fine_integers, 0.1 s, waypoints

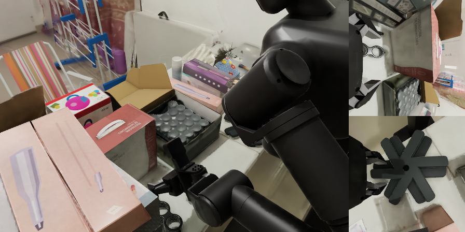R 168 -386 40, -1 0 -100, 89 -46 -1, 57. L 250 224 131, 79 -13 -60, -17 -99 -1, 107. Camera -123 629 830, 48 -60 -64, -78 -62 0
16797,-38622,3985,-26781,-16279,180,5723,25030,22435,13094,27422,-2382,13783,10660

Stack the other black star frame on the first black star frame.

16863,-38582,9003,-26825,-16281,-99,5798,25030,22435,13094,27422,-2382,13783,10660
